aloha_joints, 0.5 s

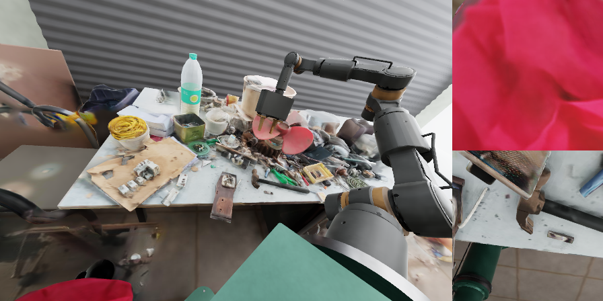R joints 47 30 135 61 -52 96 24, 444 -589 198, -21 31 -93, -53 -84 -16, 51. L joints -84 -90 104 -102 18 46 -23, 470 419 -344, 58 0 -81, 4 -100 3, 72. Base. Head -42 45. Camera 178 -33 511, 49 -61 -63, -65 -73 21
[-1.471, -1.579, 1.822, -1.775, 0.312, 0.794, -0.398, 1.00, 0.817, 0.522, 2.354, 1.072, -0.900, 1.668, 0.416, 0.71, 0.000, 0.000, 0.000, -0.740, 0.780]

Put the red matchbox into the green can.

[-1.471, -1.579, 1.823, -1.775, 0.312, 0.794, -0.398, 1.00, 0.988, 0.168, 2.393, 1.299, -1.244, 1.830, 0.410, 0.70, 0.000, 0.000, 0.002, -0.739, 0.778]
